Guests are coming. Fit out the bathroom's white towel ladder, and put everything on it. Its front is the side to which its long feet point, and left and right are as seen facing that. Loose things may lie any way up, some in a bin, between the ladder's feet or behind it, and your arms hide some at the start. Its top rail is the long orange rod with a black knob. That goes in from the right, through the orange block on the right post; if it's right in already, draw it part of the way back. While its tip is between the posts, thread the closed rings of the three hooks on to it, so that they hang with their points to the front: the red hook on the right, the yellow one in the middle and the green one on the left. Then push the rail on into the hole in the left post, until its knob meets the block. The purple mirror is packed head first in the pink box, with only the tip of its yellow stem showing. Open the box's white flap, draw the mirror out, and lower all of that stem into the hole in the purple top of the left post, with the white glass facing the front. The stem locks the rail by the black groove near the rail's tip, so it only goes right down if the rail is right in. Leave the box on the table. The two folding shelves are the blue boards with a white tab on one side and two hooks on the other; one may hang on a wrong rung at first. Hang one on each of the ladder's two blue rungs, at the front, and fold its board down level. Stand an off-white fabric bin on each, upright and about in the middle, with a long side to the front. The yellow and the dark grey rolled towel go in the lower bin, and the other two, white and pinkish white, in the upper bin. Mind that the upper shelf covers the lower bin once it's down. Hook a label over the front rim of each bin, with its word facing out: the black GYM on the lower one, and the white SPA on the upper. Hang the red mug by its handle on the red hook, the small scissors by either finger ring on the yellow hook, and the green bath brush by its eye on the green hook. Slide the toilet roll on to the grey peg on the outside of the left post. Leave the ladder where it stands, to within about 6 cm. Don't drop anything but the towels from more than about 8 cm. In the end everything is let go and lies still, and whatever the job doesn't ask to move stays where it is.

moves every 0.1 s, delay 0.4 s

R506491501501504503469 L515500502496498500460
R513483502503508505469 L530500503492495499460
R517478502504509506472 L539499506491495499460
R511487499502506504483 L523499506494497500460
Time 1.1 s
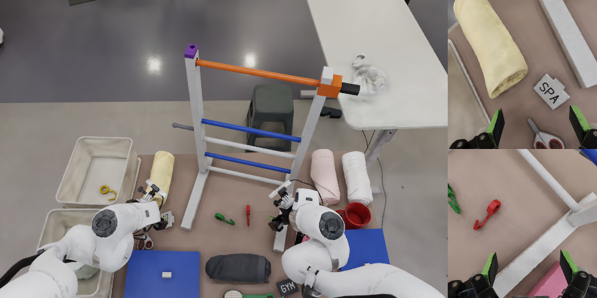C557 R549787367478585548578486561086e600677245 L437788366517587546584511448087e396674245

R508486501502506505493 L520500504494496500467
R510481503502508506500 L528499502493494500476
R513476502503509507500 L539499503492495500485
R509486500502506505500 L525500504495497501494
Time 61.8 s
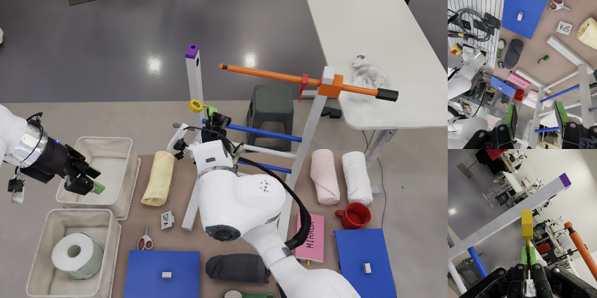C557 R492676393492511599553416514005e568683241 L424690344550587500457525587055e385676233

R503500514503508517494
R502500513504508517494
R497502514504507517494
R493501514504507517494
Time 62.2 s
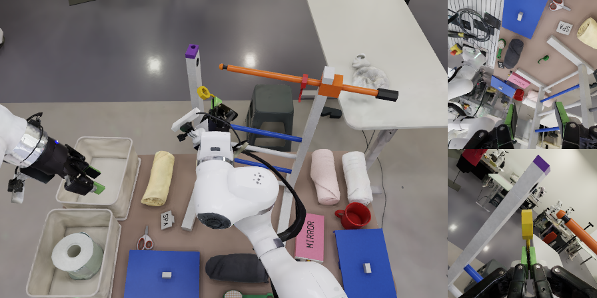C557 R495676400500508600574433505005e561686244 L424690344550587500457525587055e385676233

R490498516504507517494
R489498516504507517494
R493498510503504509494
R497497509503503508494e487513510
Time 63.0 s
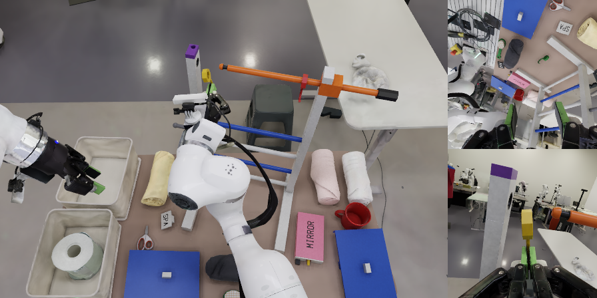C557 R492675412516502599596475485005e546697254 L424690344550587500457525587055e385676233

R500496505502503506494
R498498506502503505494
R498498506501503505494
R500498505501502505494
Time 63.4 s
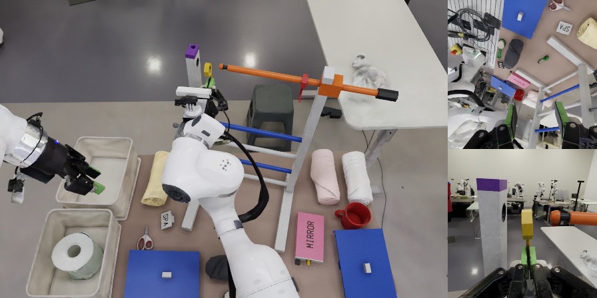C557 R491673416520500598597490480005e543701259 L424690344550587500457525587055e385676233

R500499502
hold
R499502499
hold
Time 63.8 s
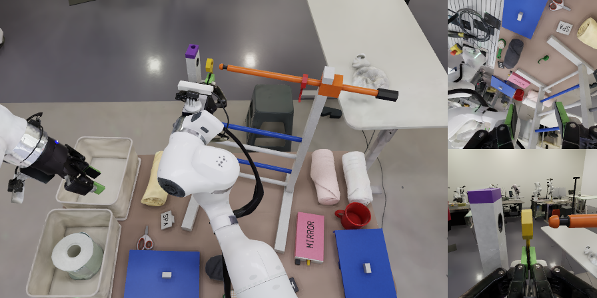C557 R491672418523500597597499477005e542703262 L424690344550587500457525587055e385676233

hold
hold
hold
hold
hold
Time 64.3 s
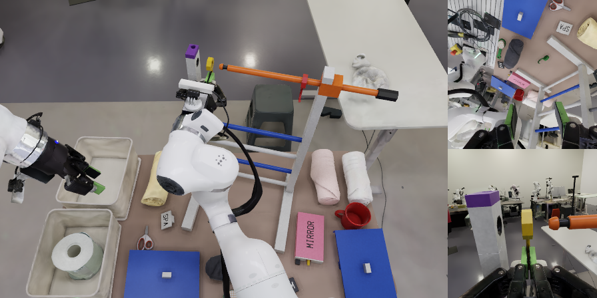C557 R491672418524500597597500476005e541703263 L424690344550587500457525587055e385676233

hold
R503499497
R506499495500499499494
R508499494
R509500495
R510500496
R509501497
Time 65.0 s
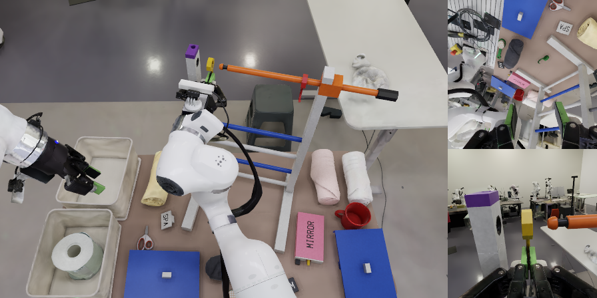C557 R492672418524500597597500476005e541703262 L424690344550587500457525587055e385676233

R510501497
R510501498
R510501497
R510501497
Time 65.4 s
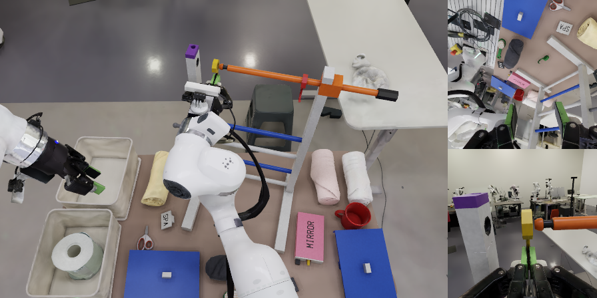C557 R495671416524500597597499476005e542701258 L424690344550587500457525587055e385676233

R506501498
R505502499
R505501499
R506501498
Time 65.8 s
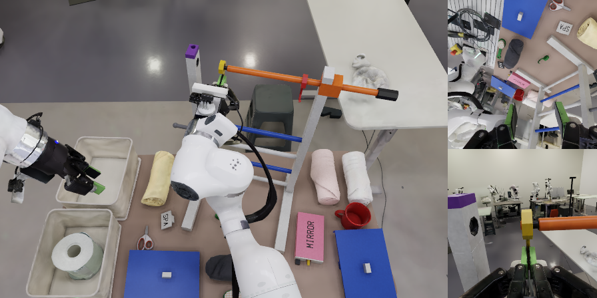C557 R500671415524500597597499476005e543700255 L424690344550587500457525587055e385676233

R506501498
R506501498
R507501499
R504501499
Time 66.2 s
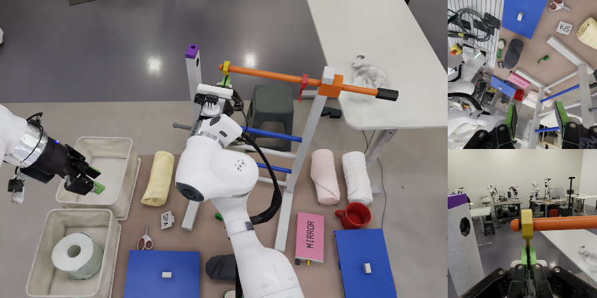C557 R502671414524499597597499476005e544699254 L424690344550587500457525587055e385676233

Re498502498
Re497502499
hold
hold
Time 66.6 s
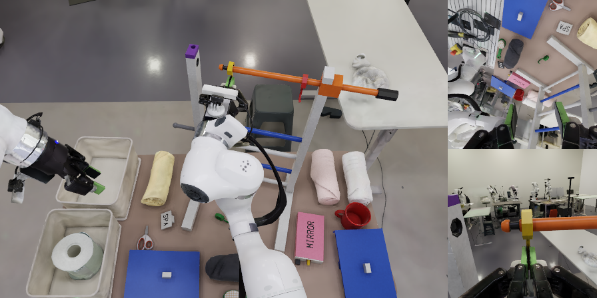C557 R505671414524500597597499476005e545698252 L424690344550587500457525587055e385676233

hold
hold
hold
hold
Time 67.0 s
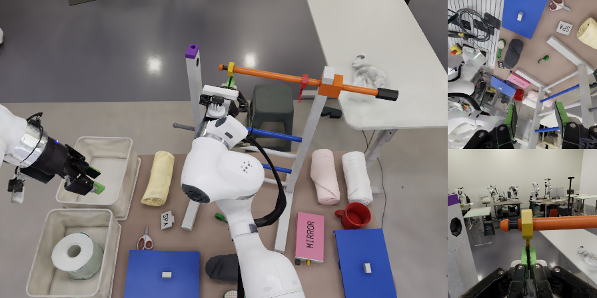C557 R505671413523500597597499477005e544698251 L424690344550587500457525587055e385676233

R510500498
R520500495
R526500493501499500494
R525501492
R524501492
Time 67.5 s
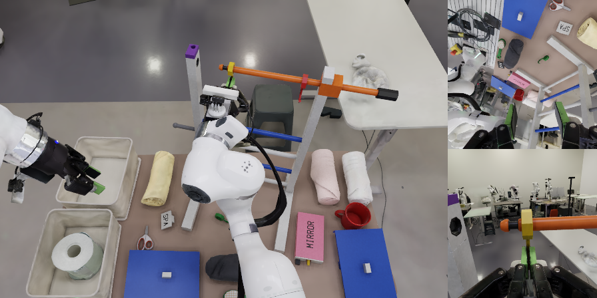C557 R506671413523499597597499477005e545698251 L424690344550587500457525587055e385676233

R524500492
R522499493
R519500494
R515500495
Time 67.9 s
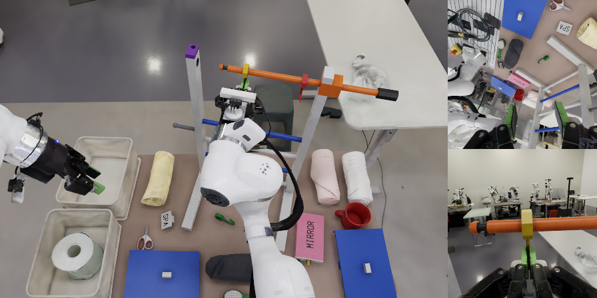C557 R514671412522499597597499478005e546696247 L424690344550587500457525587055e385676233

R507500496
R506499497
R507498497
R509499497
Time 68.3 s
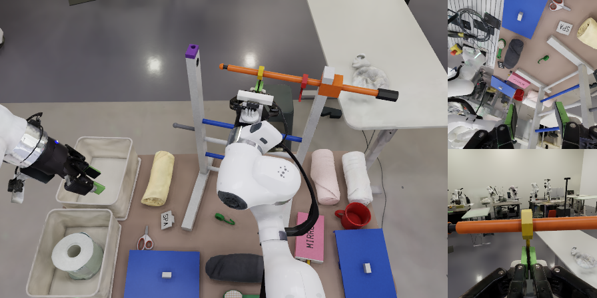C557 R524671410522499597597499478005e548695243 L424690344550587500457525587055e385676233

R507500496
R507499497
R507499497
R506499497
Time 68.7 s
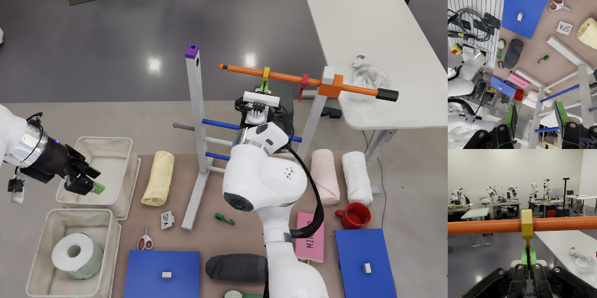C557 R528671409522499597597499478005e549695241 L424690344550587500457525587055e385676233

R503499498
R500499498
hold
hold
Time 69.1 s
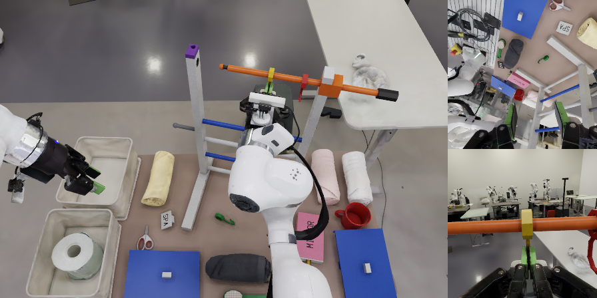C557 R531671408522499597597499478005e549694240 L424690344550587500457525587055e385676233

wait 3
R501499500500500500515 L511510504500503502478
R501499500500500500515 L521521507501507504478
R500500500500500500515 L527528511501508505481
R499501500500500500505 L515517507501504503490
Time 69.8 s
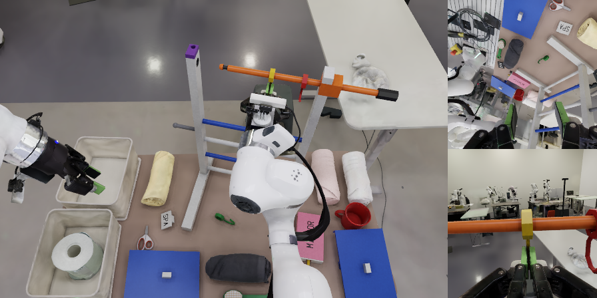C557 R531671408522499597597499478005e549694239 L424690344550587500457525587055e385676234

R496501489 L512514505501504502500
R495500478 L517519506502507503500
R494501470 L526528510501508505500
R497501480 L517518508501504503500
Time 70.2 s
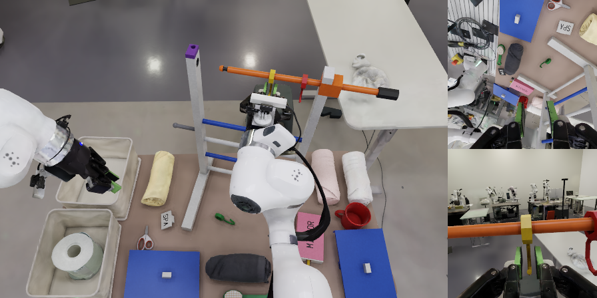C557 R531671408523499597597499477021e549694239 L431698346545589497463523590033e386675236

R504502483 L513514505501504503500
R509502480 L515518504502506503500
R510503470499499500500 L525528508501508504500
R506503479 L517519508501505503500
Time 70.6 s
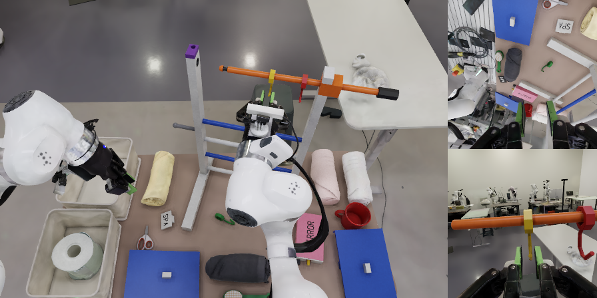C557 R529671399522498597597499478020e550696231 L440707349540591494470520593032e389675240

R517505487 L512515505501505503500
R527508491 L515517504502506503500
R532510485 L524527507502507504500
R521508487 L517521507502505503500
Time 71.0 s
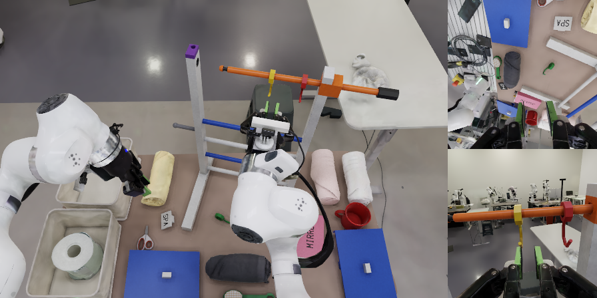C557 R531672390522499598598499478020e552697223 L447715352535593491478517596032e391674244

R520508488 L514517505501505502500
R525511488 L515519504502506503500
R531514484 L523527507502507504500
R520510488 L518520505501505503500
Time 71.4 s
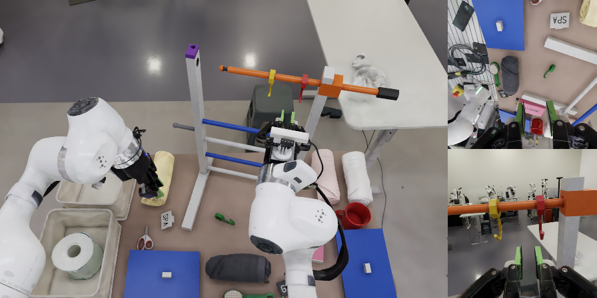C557 R541674386522499597597499478020e554698217 L454722354530595491485515598032e394674248

R507503495e495507496 L513517504501505502500
Re494504501 L515520505502506503500
L524528506502507504500
L517519505502505502500
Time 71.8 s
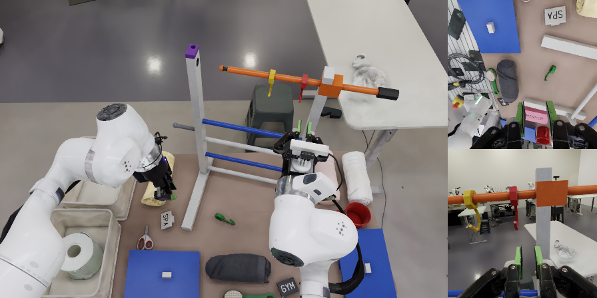C557 R552679380522499597597499478020e554701212 L463732356525596490494512599032e398675253

L513516504502504502500
L514519503502506503500
L523530504502508504500
L516521506501505502500
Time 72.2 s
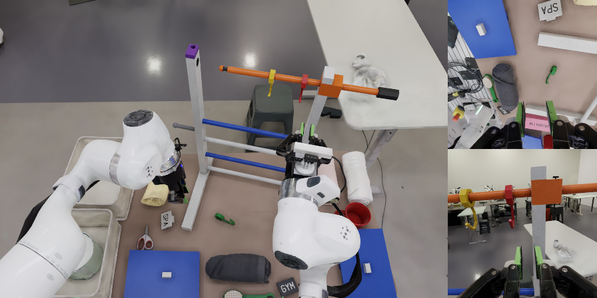C557 R553679380522499597597499478020e553702211 L470742358519598490502510599032e402676258

L512515505502504501500
L515518503502506502500
L523529503502507503500
L516522504502505502500
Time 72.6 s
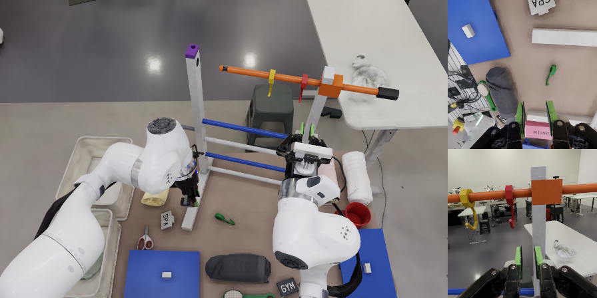C557 R553679380522499597597499478020e553702211 L478751359514599491510508599032e406677263

L512516505502505502500
L514519502502506502500
L523530503502507503500
L516521504502505502500
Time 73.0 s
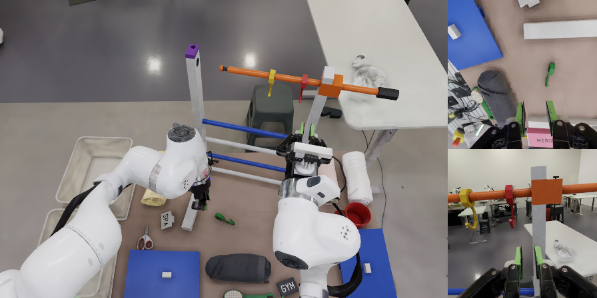C557 R553679380522499598598499478020e553702211 L485760361511599492518506598032e410679267

L512515504502504502500
L514518502503506502500
L521529502502507502500
L516522503501505501500
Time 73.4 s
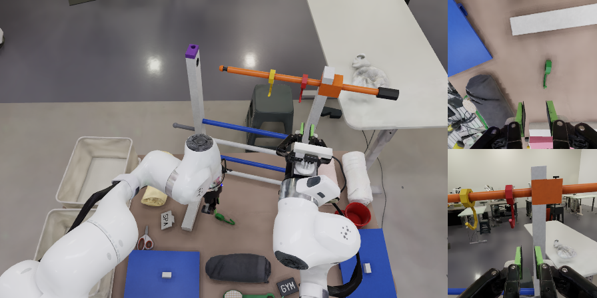C557 R553679380522499598598499478020e553702211 L492769362507600494527504596032e415682272

L509513504501504501500
L508510502502504501500
L511514500502503501500
L509513502501502501500
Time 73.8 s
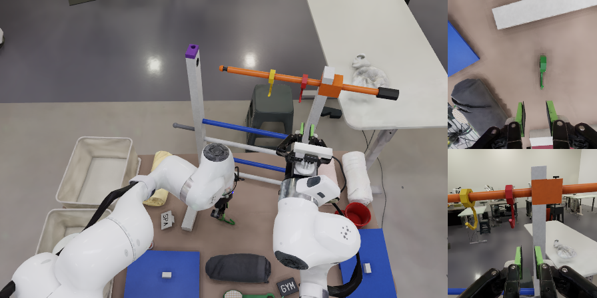C557 R553679380522499598598499478020e553702211 L499779362503600496535502594032e419685276

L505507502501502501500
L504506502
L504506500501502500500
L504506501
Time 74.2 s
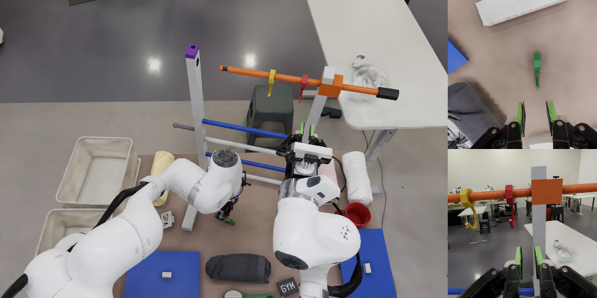C557 R553679380522499598598499478020e553702211 L503784363502600498540501592032e422687278

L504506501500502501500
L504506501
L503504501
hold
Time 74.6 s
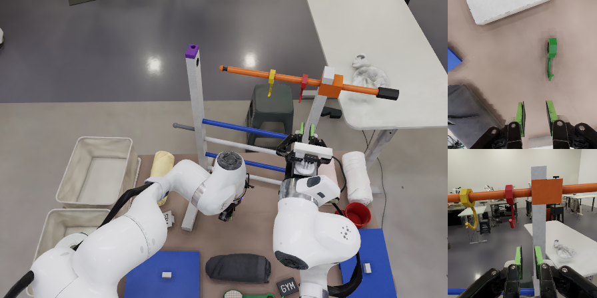C557 R553679380522499598598499478020e553702211 L504786363501600499542500591032e424688279

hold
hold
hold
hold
